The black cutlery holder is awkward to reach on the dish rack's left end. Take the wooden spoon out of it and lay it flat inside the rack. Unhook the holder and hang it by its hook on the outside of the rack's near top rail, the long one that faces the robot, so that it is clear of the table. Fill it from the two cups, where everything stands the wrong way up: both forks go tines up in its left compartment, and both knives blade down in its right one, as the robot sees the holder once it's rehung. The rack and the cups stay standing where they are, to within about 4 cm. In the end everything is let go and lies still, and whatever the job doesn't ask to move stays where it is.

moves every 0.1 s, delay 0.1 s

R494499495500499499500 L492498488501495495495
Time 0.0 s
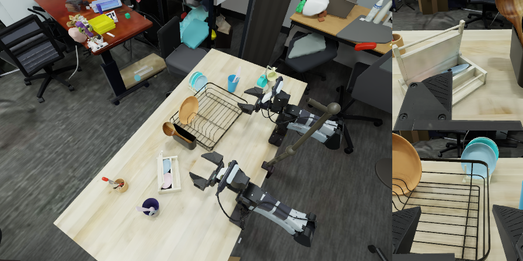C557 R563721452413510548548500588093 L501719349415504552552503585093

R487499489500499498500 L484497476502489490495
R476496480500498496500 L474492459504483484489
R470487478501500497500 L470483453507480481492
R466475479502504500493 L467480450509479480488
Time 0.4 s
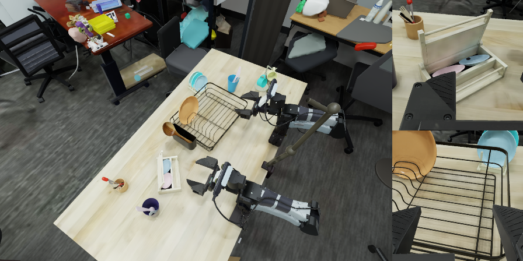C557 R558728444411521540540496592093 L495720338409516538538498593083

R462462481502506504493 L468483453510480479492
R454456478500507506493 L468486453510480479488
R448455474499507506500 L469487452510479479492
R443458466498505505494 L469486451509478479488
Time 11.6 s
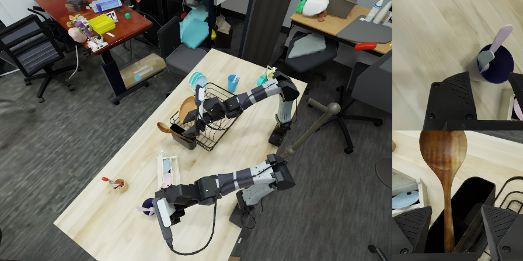C557 R482717395413549494501515599064 L462717295426567489465477591051

R500504492498497501500
R500505495
R500503497
R500503499
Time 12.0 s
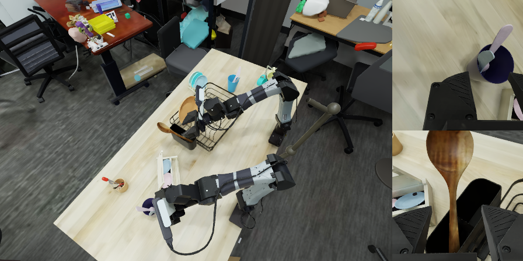C557 R482718394412548491499517599064 L462717295426567489465477591051

hold
hold
hold
hold
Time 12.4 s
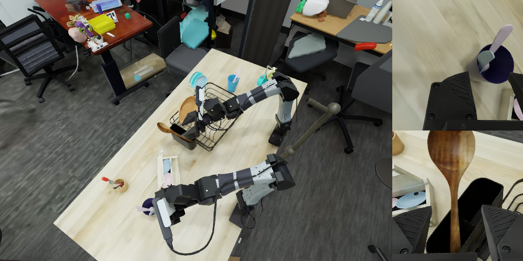C557 R482718393412547490498517599064 L462717295426567489465477591051

R492505499498498501495
R484509497496497503495
R485508496496497503500
R483503497497498503500
R483493498497499504500
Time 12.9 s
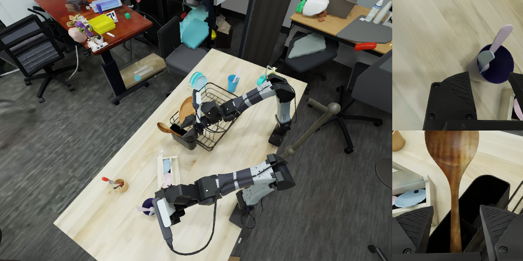C557 R479724392413548487496519598060 L462717295426567489465477591051

R481488497498499505500
R484485498498499505500
R486487499499500505500
R487488500499500504500
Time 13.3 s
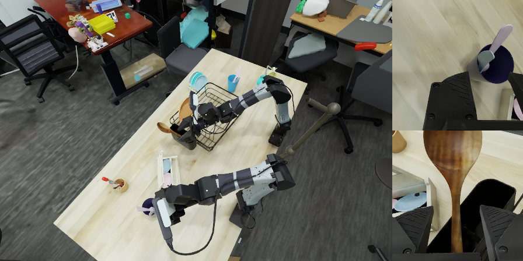C557 R476726391413547485495521598060 L462717295426567489465477591051

R486489500499500504500
R486491500
R486492500
R488492500
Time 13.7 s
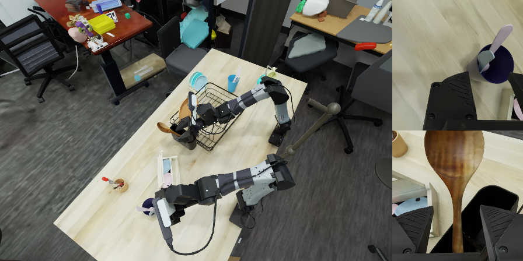C557 R473726391412545485494521598060 L462717295426567489465477591051

R491493501
R494493501
R495493501
R495493501
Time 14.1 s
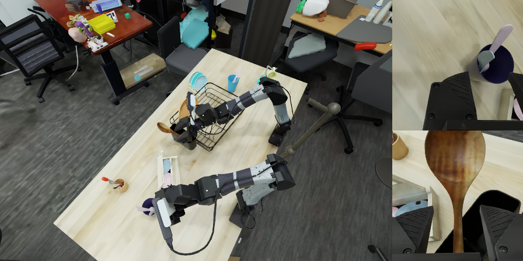C557 R472726390412545485494521598060 L462717295426567489465477591051

R495492502
R496493502
R498494501
R500497500
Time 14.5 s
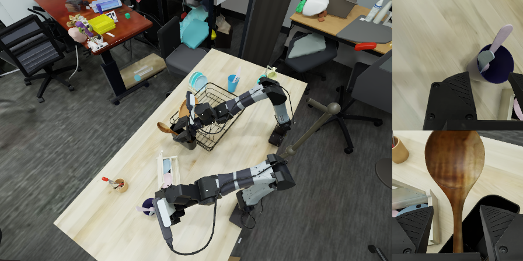C557 R470724391411543485494522597060 L462717295426567489465477591051

hold
hold
hold
hold
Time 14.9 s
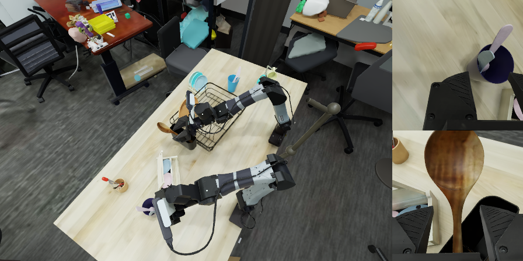C557 R470724391411544485494522597060 L462717295426567489465477591051

hold
R500498499
R500498500
hold
hold
R500498499
hold
R500498500
R500498501
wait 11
R500499500500500500494
R500499500500500500494
R500499500500500500488
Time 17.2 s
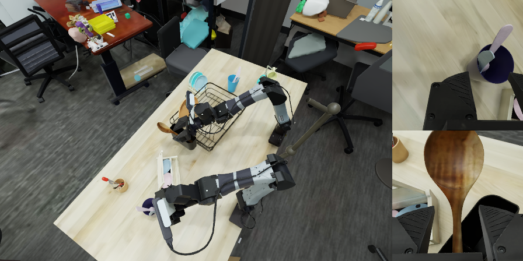C557 R471724391412544485494522597056 L462717295426567489465477591051

R500499500500500500488
R500498500500500500488
R500499500500500500488
R500499500500500500488
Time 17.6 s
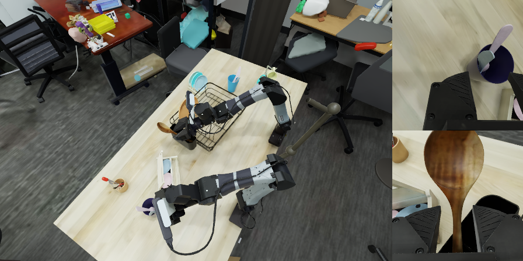C557 R471724391412544485494522597038 L462717295426567489465477591051

R500499500500500500488
R500499500500500500488
R500499500500500500488
R500499500500500500488
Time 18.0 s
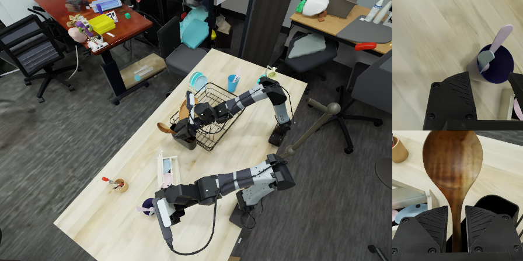C557 R471724391412544485494522597020 L462717295426567489465477591051

R500499500500500500489
R500499500500500500490
R500499500500500500494
R500499500500500500494
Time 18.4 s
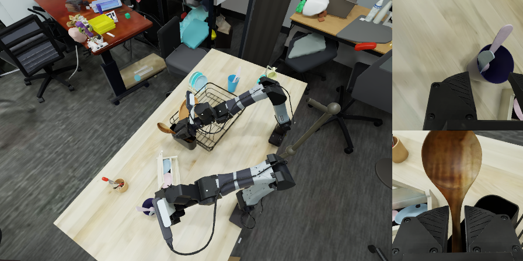C557 R471724391412544485494522597019 L462717295426567489465477591051

R497484499500500500494
R494470499500500500504
R489449498
R488438499
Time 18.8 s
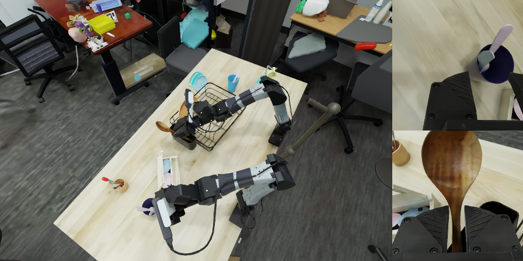C557 R469719391411544485494522597019 L462717295426567489465477591051

R494441502501502498500
R500454507501503494500
R525493525502510484500
R545524542503517477500
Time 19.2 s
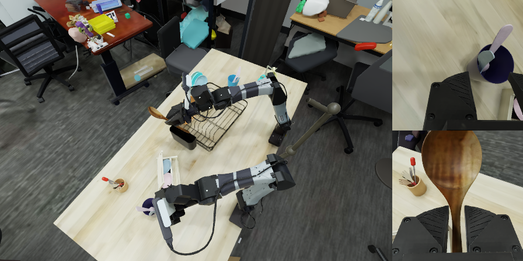C557 R465692390409538485493523597019 L462717295426567489465477591051

R561545557504522471500
R567544566505526471500
R568537568505527474500
R569534567505527475500
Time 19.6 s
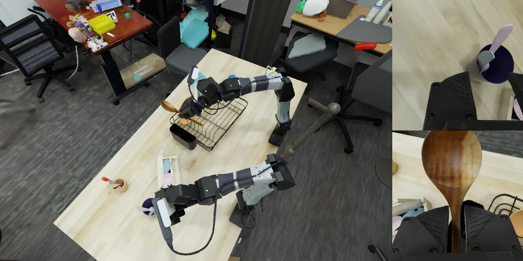C557 R481696404418557501515519597019 L462717295426567489465477591051

R571535566505527474500
R571536566505527473500
R570542564505527473500
R570546562505526473500
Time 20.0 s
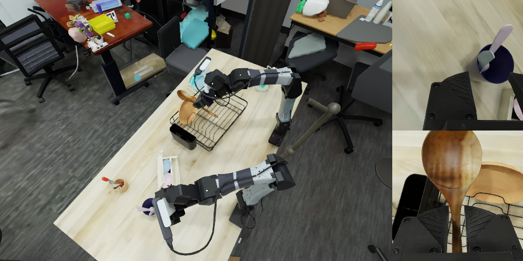C557 R499700424434572521542511590019 L462717295426567489465477591051

R564554558506524474500
R559558555506523475500
R550566551506522477500
R544571549505520479500
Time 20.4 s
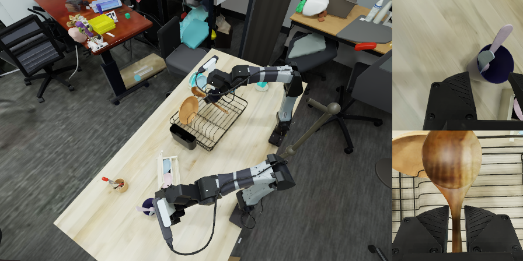C557 R515713441457583536562498578019 L462717295426567489465477591051

R537577547506519479500
R531583546506519480500
R524575540506516483500
R521564533505514485500
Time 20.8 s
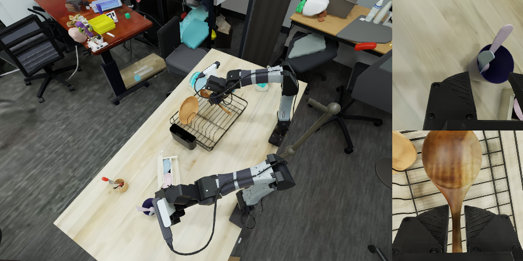C557 R525734454480588544574484565019 L462717295426567489465477591051

R515539523505509490500
R511523515505505493500
R511515509505503494500
R513514507504502494500
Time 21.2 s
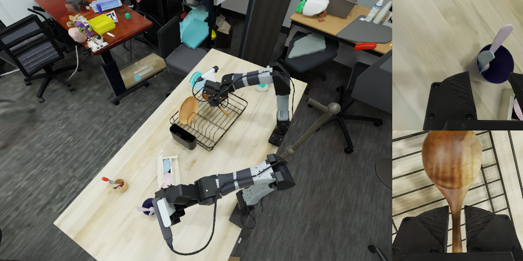C557 R526743460488588546578480559019 L462717295426567489465477591051

R514515506504502493500
R515515505504502492500
R513513504503502493500
R509510503502501495500
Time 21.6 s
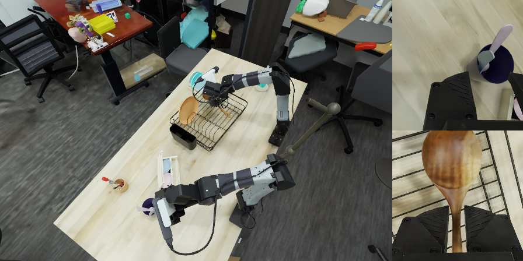C557 R528744461490587548578477558019 L462717295426567489465477591051

R507507501501501496500
R504504500
R502501500
hold
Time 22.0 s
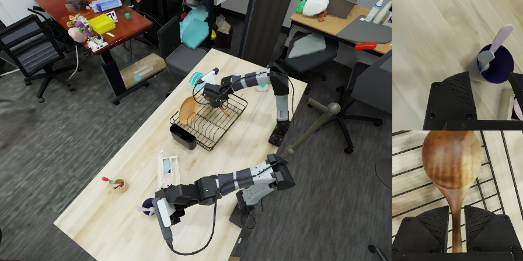C557 R530746462494587550578473556019 L462717295426567489465477591051

hold
hold
hold
hold
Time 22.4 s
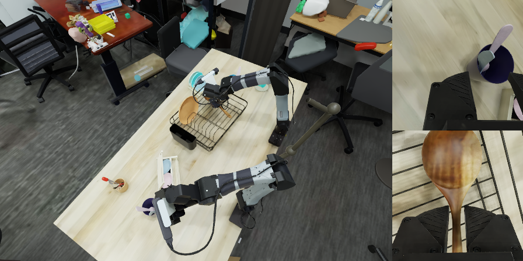C557 R530747461495587550578473556019 L462717295426567489465477591051

hold
R499506499498499503500
R498511499496499505500
R498514498495498507500
R494507498496498507500
R490501498496498509500
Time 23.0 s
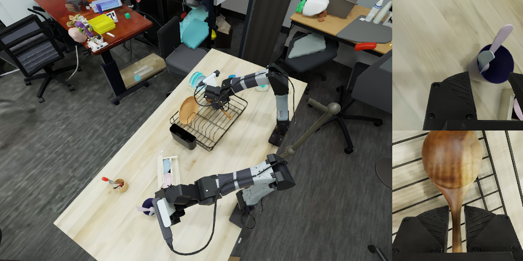C557 R533752462496588548578473556019 L462717295426567489465477591051

R487497498497497510500
R489499497496497510500
R491499498496497510500
R489498498496497511500
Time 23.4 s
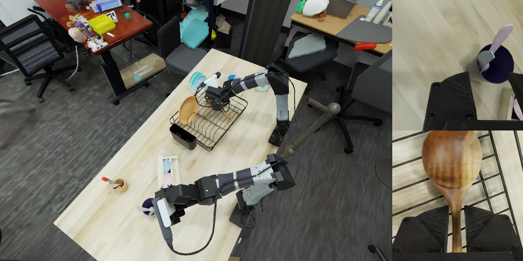C557 R532755461493589546579477556019 L462717295426567489465477591051

R488495498497497510500
R488494497497497509500
R489493497498497507500
R490493497498497506500
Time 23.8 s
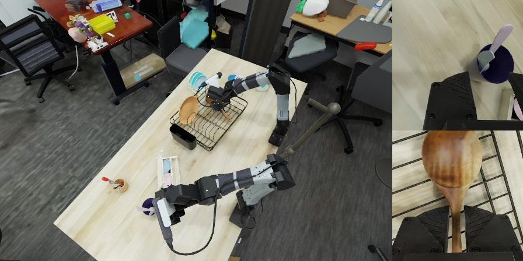C557 R532756462489589545580481556018 L462717295426567489465477591051

R490493497498497506500
R491493497498497505500
R493494497498497505500
R495494498499498503500
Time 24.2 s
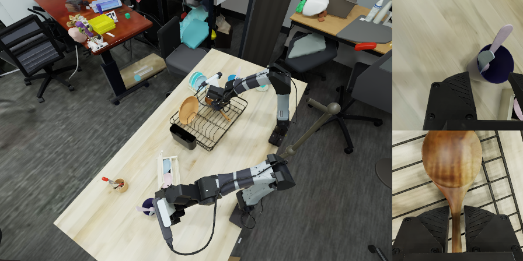C557 R531756461486589543580484558017 L462717295426567489465477591051

R497496500
R499497501
R499499501
hold
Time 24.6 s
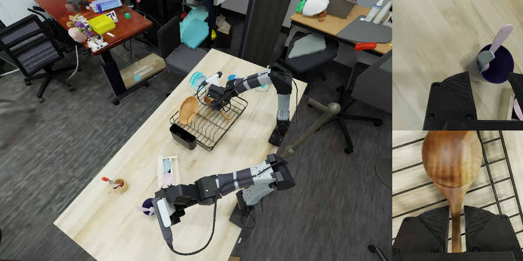C557 R530755461484589542579487559017 L462717295426567489465477591051

hold
hold
R500498500500500500528
R500498500500500500528
R503482492500500500519
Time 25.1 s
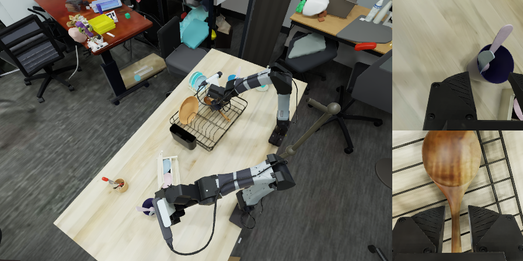C557 R530755461484589542579487559037 L462717295426567489465477591051

R506466485
R509444473501500501507
R509432462501500502506
R504437451503499503507
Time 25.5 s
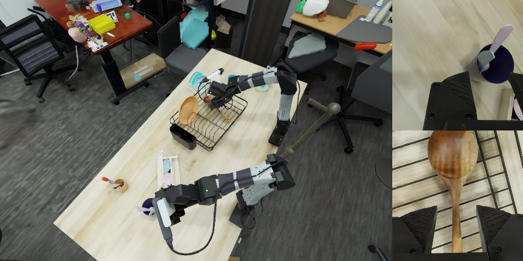C557 R530743456480589542579489560051 L462717295426567489465477591051

R501448446505499503505
R492465441509497505507
R483474438511497508505
R474477438513497512506
